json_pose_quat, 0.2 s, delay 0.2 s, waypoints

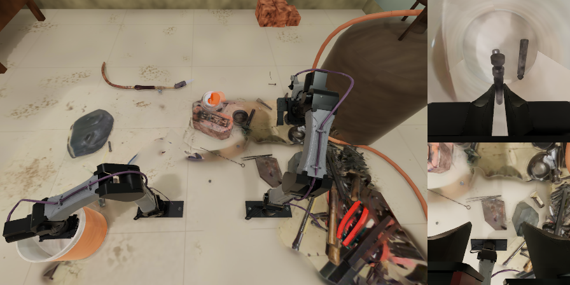R 276 -296 309, 50 0 -86, 2 -100 1, 87. L -103 544 111, -4 36 -93, 100 8 -2, 14. Camera -193 19 944, 51 -1 -86, 0 -100 2
{"right": {"position": [0.276, -0.296, 0.309], "rotation": [0.001, 0.966, 0.009, 0.260], "gripper": 0.087}, "left": {"position": [-0.103, 0.544, 0.111], "rotation": [0.139, -0.669, -0.721, -0.118], "gripper": 0.014}}

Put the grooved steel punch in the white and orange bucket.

{"right": {"position": [0.276, -0.296, 0.310]}, "left": {"position": [-0.103, 0.540, 0.073], "rotation": [0.146, -0.656, -0.729, -0.133], "gripper": 0.000}}
